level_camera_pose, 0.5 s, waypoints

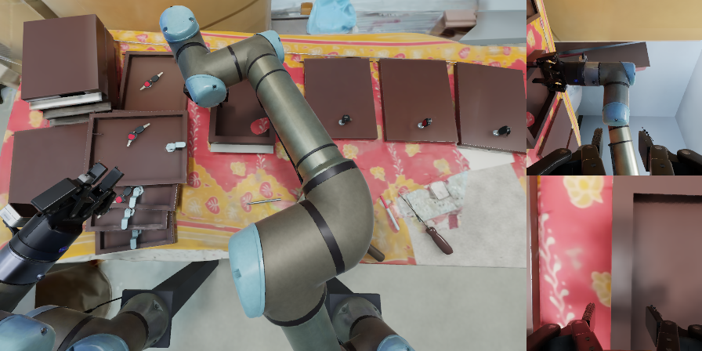R -175 674 382, 0 100 0, 100 0 -1, 56. L -301 398 80, 59 3 80, 2 -100 2, 40. Camera 730, 0 98 19, 100 0 0
R456668345500600500600500499056 L425600270559503580502400502040

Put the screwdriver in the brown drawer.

R456661345499600500600501499055
